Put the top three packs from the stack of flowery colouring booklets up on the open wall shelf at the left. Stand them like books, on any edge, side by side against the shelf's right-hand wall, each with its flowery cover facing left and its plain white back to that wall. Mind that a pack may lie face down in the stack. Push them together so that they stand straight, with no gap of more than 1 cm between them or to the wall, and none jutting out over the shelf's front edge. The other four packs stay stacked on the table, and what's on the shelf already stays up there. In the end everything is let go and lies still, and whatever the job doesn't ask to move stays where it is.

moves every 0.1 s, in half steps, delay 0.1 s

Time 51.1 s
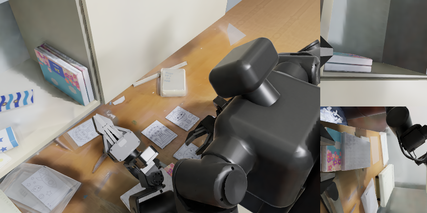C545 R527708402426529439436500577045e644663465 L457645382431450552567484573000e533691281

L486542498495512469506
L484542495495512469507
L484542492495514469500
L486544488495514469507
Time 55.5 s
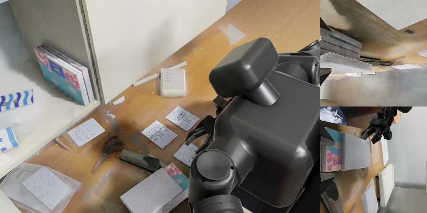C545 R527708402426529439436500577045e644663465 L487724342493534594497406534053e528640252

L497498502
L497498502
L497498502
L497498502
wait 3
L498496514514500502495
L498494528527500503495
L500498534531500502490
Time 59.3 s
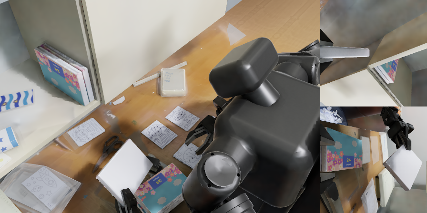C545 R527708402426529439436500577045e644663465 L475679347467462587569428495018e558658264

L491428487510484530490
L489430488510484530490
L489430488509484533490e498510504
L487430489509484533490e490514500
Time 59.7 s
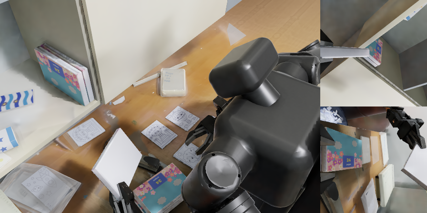C545 R527708402426529439436500577045e644663465 L472664344467449580584445500018e562661268

L489434495509484533490
L486436498511484532490
L482438496511482532490e475536506
L480440497511482532490e464536502
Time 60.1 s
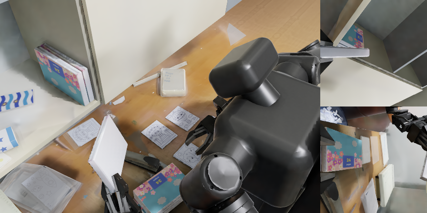C545 R527708402426529439436500577045e644663465 L469652343470437572593465508018e560667270

L482444503510484530490
L478444504510482530490
L477444502509482533490
L476444501509482533490e443554517
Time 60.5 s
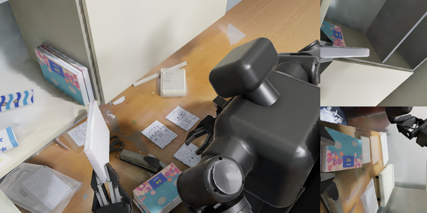C545 R527708402426529439436500577045e644663465 L466641344477427565597485518018e552677272

L474444502511480532490e436550517
L476446505511482532490
L477448502511482532490
L486468501506488518490
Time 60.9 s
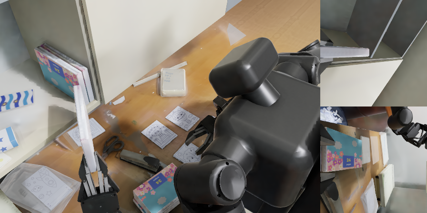C545 R527708402426529439436500577045e644663465 L461630344485419557595505531018e542686277

L494488499502496506490
hold
hold
L493500528502486499490
L488502558502472496490
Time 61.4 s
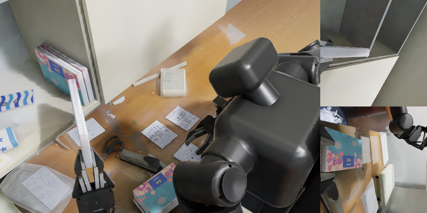C545 R527708402426529439436500577045e644663465 L459629347484419556593507537018e539690281

L494500546505480496490
L496496545506480498490e486524532
L489500560503472498490e484528542
L495502551503482498490
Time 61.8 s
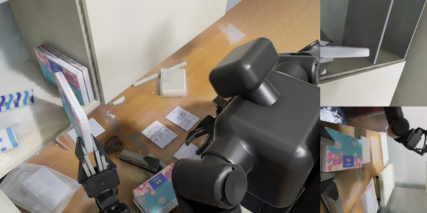C545 R527708402426529439436500577045e644663465 L458629358472419551584505554018e539697290

L493500548505480496490
L489502560504472495490e489528555
L493500548505480496490e476516528
L494502546503486500490
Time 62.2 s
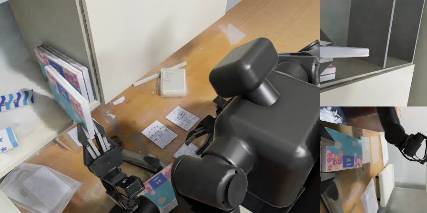C545 R527708402426529439436500577045e644663465 L456630368462418543574501567018e537702300

L491506549502482499490
L490506540503484498490e480512530
L491506531503490498490e466506505
L495508531500494500490
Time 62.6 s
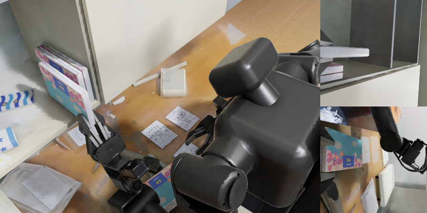C545 R527708402426529439436500577045e644663465 L454631376457418538566500575018e534704306

L494508526500494500490
L493506520e468500494
L499506516500496500490e459496475
L507504517
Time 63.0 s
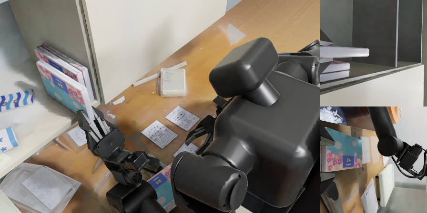C545 R527708402426529439436500577045e644663465 L453632380455418536563500578018e530705306

L508506514
L505506511e473494483
L506504508e467492475
L508504511
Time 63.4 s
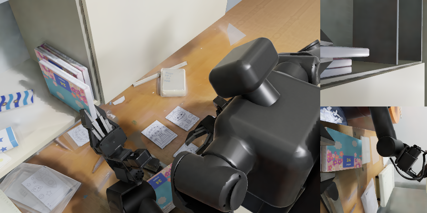C545 R527708402426529439436500577045e644663465 L454633382455418536563500578018e526704303

L506502508
L502502503
hold
Le492498496
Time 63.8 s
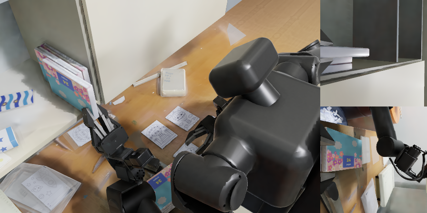C545 R527708402426529439436500577045e644663465 L455634382455418536563500578018e524703302

L502500503
L505500506e490498497
L505500506
L505500506
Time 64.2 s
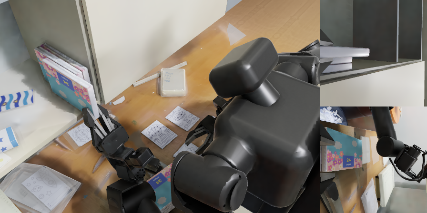C545 R527708402426529439436500577045e644663465 L455634383455418536563500578018e523703301

L500500500
hold
hold
hold
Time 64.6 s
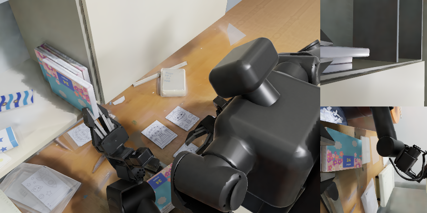C545 R527708402426529439436500577045e644663465 L455634383455418536563500578018e523703301

hold
L500500500500500500514
L500500500500500500510
L523506481500500500508
L546510461e532478449
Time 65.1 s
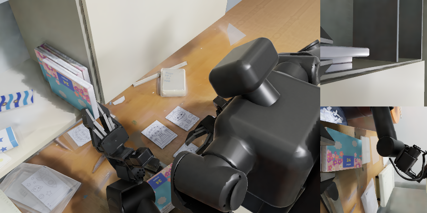C545 R527708402426529439436500577045e644663465 L457634382456418536563500577026e524702299

L535512467e525480452
L525504477495498494490
L525496477493498490490
L520486480491500487476
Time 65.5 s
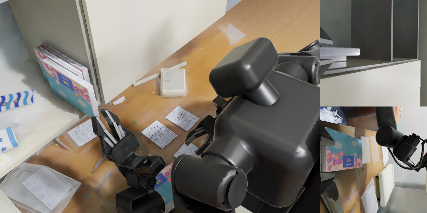C545 R527708402426529439436500577045e644663465 L464634376453420538563500578019e530698291

L507482490488500484481
L491480504492498489491
L476484515496498495500
L465490523
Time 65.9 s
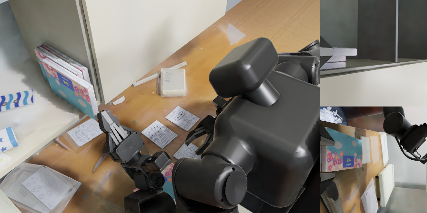C545 R527708402426529439436500577045e644663465 L462632376447427543562500578000e532696287

L463494527
L461500531
L459500532
L459500532
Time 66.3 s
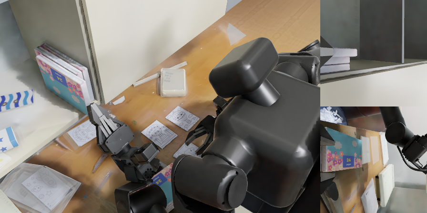C545 R527708402426529439436500577045e644663465 L455631382447427542562500578000e525699292

L458500531
L492506496
L526512461
L533514454
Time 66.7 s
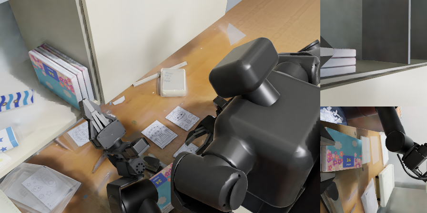C545 R527708402426529439436500577045e644663465 L454632382447426542563500578000e523700294

L525522452499500498520
L521526450499500498520
L517528455499498498517
L508518477499498498505
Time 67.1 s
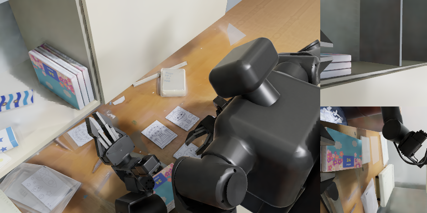C545 R527708402426529439436500577045e644663465 L459635373448426542563500578019e531695285

L500518483499498498540
L498518477499500498540
L498522477499500498530
L497518482499498498511
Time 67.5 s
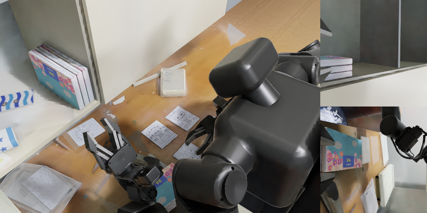C545 R527708402426529439436500577045e644663465 L460638369448426543563500578058e534692282

L497516485
L498512487
L496512488
L498512487
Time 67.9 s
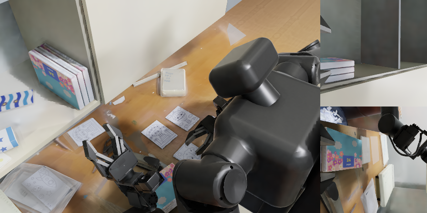C545 R527708402426529439436500577045e644663465 L460640367447427543563500578060e535691281

L498512487
L496510491
L496506495
L498502497
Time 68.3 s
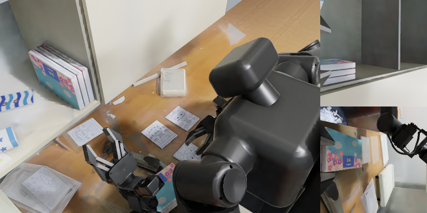C545 R527708402426529439436500577045e644663465 L460642365447427543563500578060e536690280

hold
hold
hold
hold
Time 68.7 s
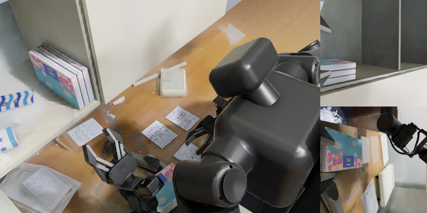C545 R527708402426529439436500577045e644663465 L460642365447427543562500578060e536690280

hold
hold
hold
hold
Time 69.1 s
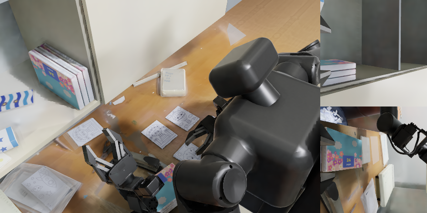C545 R527708402426529439436500577045e644663465 L460642365447427543562500578060e536690280

hold
hold
hold
hold
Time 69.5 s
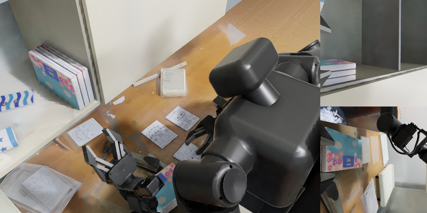C545 R527708402426529439436500577045e644663465 L459642365447427543562500578060e536690280

done
